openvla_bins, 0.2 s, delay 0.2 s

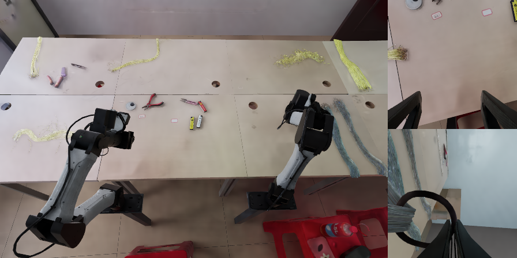R 641 -69 1003, 99 10 9, 13 -50 -86, 7. L -282 34 845, 9 0 100, 98 18 -9, 67. Camera 968, 2 -50 -86

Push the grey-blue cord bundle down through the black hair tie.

132 154 130 128 117 137 0 128 128 128 128 128 128 177
